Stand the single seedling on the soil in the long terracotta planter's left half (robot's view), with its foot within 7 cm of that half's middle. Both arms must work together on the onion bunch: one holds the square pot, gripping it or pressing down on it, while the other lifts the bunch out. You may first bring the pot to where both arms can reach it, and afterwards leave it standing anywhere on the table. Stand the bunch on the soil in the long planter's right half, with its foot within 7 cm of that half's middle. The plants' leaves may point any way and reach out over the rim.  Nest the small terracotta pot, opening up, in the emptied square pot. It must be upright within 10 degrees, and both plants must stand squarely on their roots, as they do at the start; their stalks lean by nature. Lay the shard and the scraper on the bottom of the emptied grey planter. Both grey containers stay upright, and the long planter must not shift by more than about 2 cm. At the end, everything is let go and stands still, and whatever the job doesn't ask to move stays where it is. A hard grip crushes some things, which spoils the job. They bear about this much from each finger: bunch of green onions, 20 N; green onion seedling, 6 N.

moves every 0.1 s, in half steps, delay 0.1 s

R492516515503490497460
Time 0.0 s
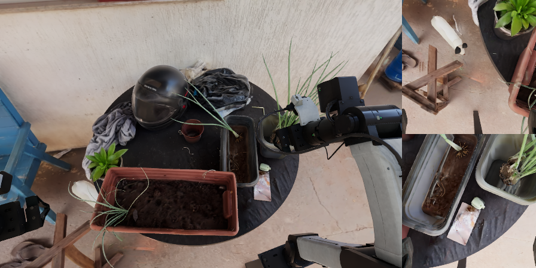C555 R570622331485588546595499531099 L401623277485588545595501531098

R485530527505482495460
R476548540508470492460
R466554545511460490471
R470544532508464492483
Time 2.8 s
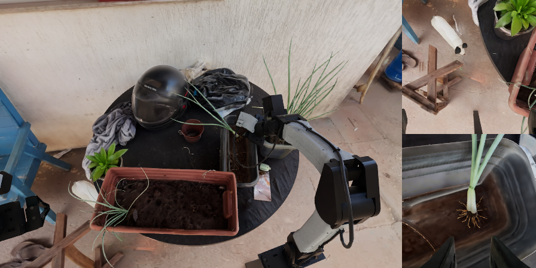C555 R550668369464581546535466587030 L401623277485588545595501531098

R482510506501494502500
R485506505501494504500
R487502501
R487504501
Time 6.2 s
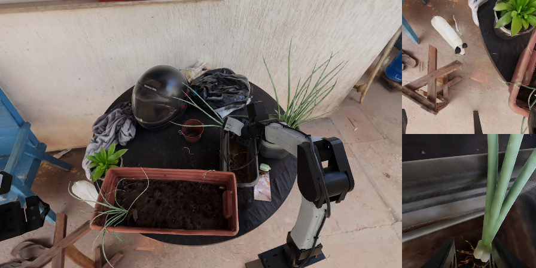C555 R541683377461581544532467589030 L401623277485588545595501531098

R503496505
hold
hold
hold
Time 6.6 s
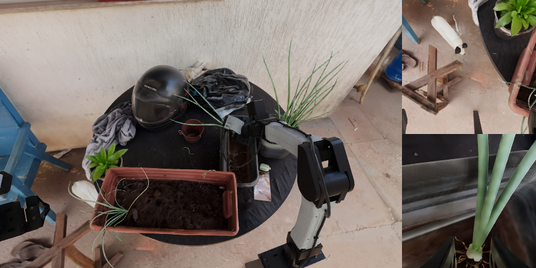C555 R541683378463581546534466588030 L401623277485588545595501531098

R500500500500500500487
R500500500500500500487
R500500500500500500494
hold
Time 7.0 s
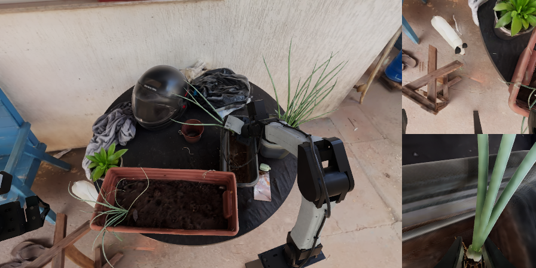C555 R541683378463581546534466588018 L401623277485588545595501531098

hold
hold
R500500500500500502493
R500500500500500500493
hold
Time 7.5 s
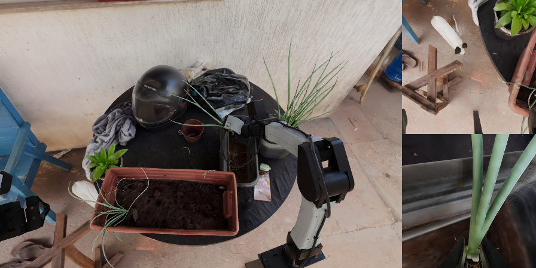C555 R541682378463581546534466588013 L401623277485588545595501531098

hold
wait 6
R500476500
R500452500
R500432502
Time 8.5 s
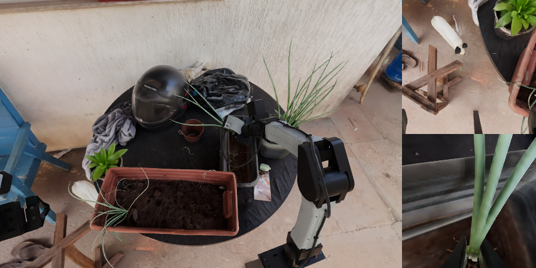C555 R541682377463582544534468588011 L401623277485588545595501531098

R499420506506500501500
R499432506508500502500
R499444506510500502500
R500458502510500502500
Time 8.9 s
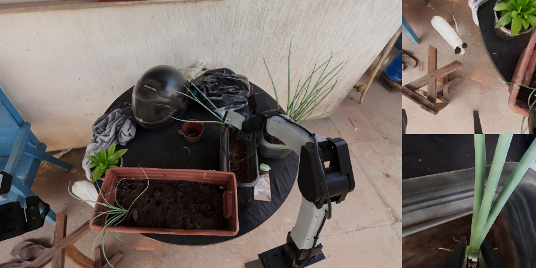C555 R541676378463583542533469589011 L401623277485588545595501531098

R500464500507500504500
R500466500508500502500
R500466500508500502500
R500470500506500501500
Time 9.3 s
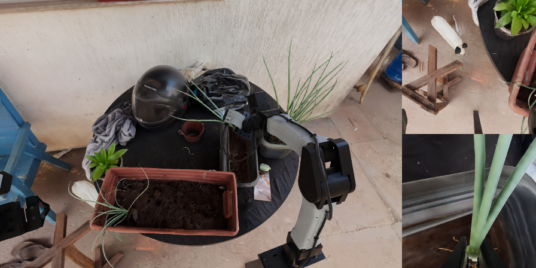C555 R541674378463582544534468589011 L401623277485588545595501531098

R500482498
R500494500
hold
hold
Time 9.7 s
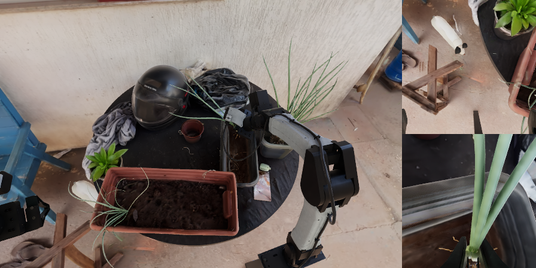C555 R541671378463581545534466588011 L401623277485588545595501531098

R497472497
R495444495
R471416477
R450402459508500502500
R432404440506500501500
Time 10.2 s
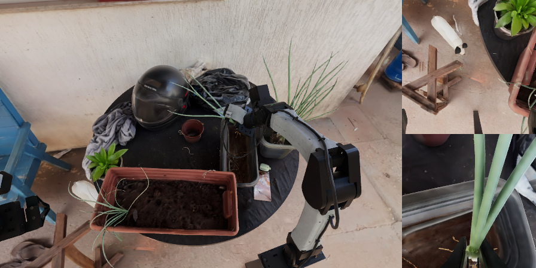C555 R541665376463582543534468589011 L401623277485588545595501531098

R431412434
R438436442
R444454452500506500500
R449466457500508500500
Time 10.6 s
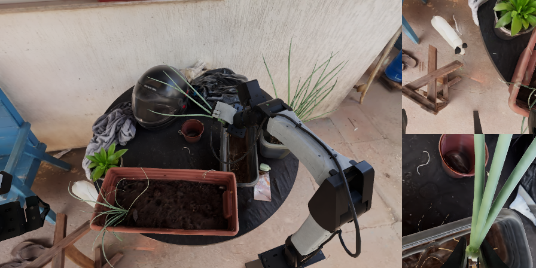C555 R526648363461581544531466589011 L401623277485588545595501531098

R471482475500508500500
R467484474500508498500
R458484467500508498500
R442480457
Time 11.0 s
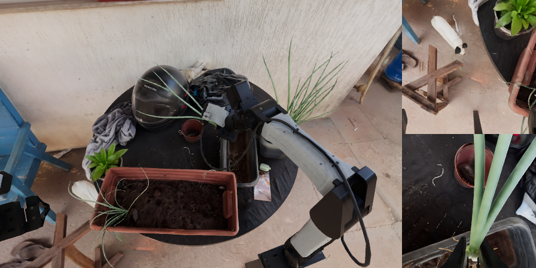C555 R519644356461581544532467589011 L401623277485588545595501531098

R462484470
R463486473502504500500
R456490469502500499500
R440490457500496498500
